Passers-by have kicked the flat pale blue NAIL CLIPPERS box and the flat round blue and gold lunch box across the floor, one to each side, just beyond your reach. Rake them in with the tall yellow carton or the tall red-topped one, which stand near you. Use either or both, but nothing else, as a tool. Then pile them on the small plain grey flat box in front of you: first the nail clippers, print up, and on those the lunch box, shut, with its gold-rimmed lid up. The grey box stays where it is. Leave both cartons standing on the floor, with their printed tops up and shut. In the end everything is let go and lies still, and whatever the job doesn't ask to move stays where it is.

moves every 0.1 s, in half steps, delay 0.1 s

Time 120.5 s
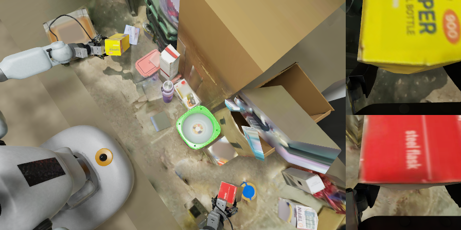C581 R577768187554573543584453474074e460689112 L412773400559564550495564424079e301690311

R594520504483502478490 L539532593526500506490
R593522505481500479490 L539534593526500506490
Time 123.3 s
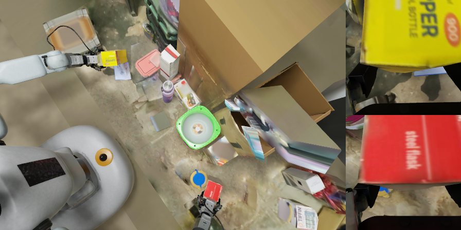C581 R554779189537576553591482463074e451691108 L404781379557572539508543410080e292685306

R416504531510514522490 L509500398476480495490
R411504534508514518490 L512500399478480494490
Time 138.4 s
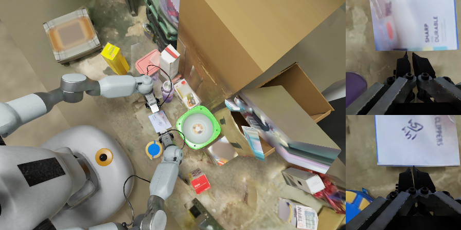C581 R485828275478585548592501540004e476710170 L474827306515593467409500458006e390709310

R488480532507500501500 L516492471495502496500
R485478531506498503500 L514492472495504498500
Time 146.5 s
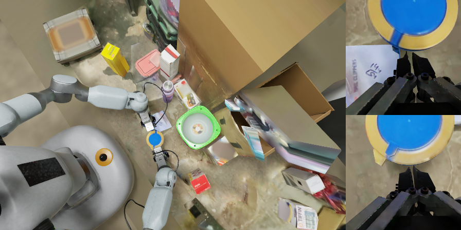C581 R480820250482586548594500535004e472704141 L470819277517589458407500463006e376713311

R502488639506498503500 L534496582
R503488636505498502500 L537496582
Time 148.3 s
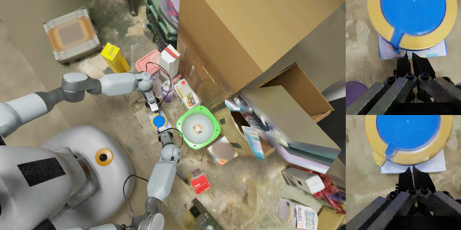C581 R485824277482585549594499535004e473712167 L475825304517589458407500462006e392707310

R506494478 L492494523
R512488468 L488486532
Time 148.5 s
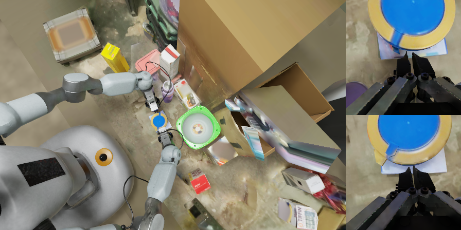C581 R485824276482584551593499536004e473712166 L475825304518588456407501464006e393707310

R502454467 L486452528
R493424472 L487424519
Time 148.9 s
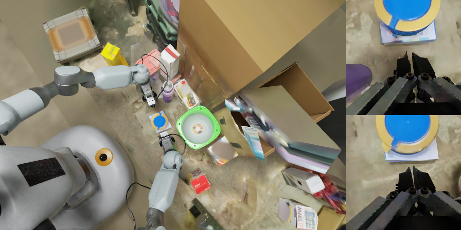C581 R487814269482585550594499535009e476707155 L470815311517589457407500462010e382704318

R478428444501498502540 L464424509499504498540
R480450465503498501538e493478447 L478446501498504497537
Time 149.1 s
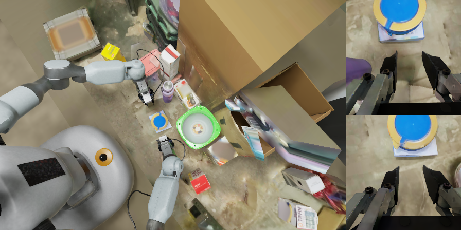C581 R486805262481585550594500535038e477702146 L466806313517588457407500462039e374702323

R484478484501498502527 L490474494499502498526
R490494494500498500515 L495492498500500500515
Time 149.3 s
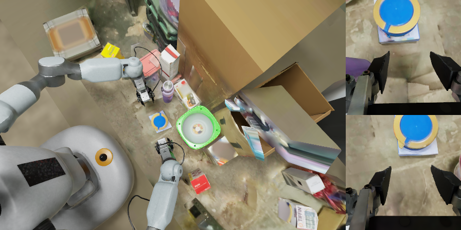C581 R485801259481584551593499536060e477700142 L464801313518588456407501463061e370701325

R495500498500500500505 L499498494500500500505
R495502498 L498500497
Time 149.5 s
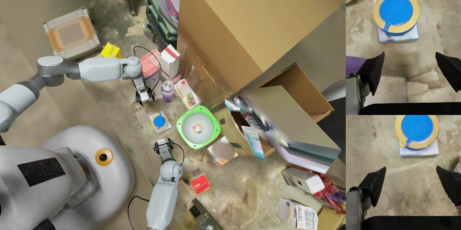C581 R484800259481584551593499536070e477700141 L464801313518588456407501463070e369701326

R496504497
R496502497
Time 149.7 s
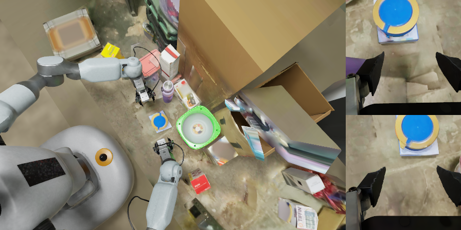C581 R484800259481584551593499536070e476700141 L464801313518588456407500463070e369701326

R496502497
hold
hold
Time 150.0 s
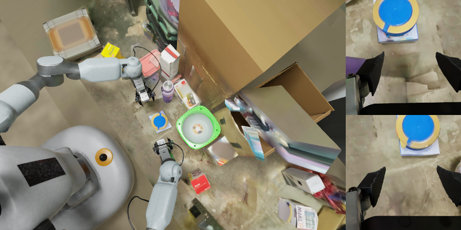C581 R484800259481584551593500536070e476700141 L464801313518588456407500463070e369701326

hold
hold
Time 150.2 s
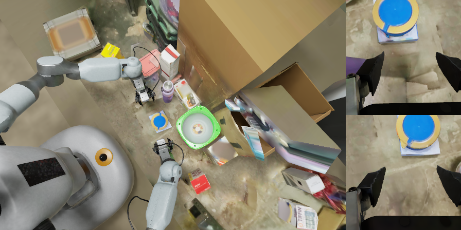C581 R484800259481584551593500536070e476700141 L464801313518588456407500463070e369701326

hold
hold
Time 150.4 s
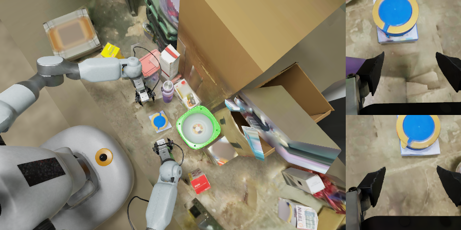C581 R484800259481584551593500536070e476700141 L464801313518588456407500463070e369701326

hold
hold
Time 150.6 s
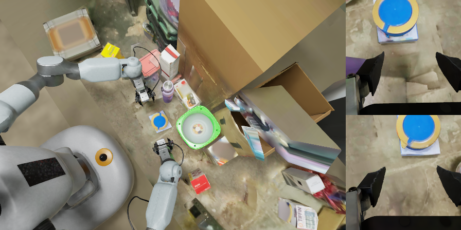C581 R484800259481584551593500536070e476700141 L464801313518588456407500463070e369701326

hold
hold
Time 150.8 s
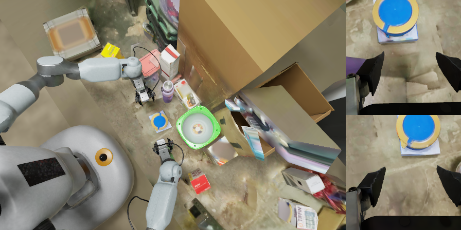C581 R484800259481584551593500536070e476700141 L464801313518588456407501463070e369701326

hold
hold
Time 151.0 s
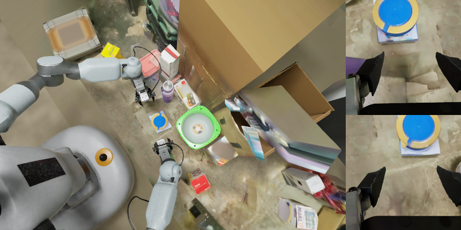C581 R484800259481584551593500536070e476700141 L464801313518588456407501463070e369701326

hold
hold
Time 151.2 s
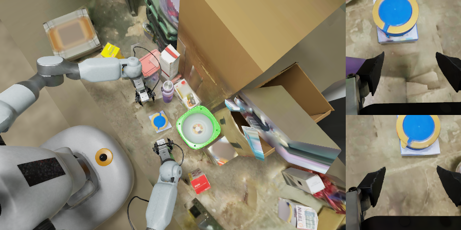C581 R484800259481584551593500536070e476700141 L464801313518588456407501463070e369701326

done
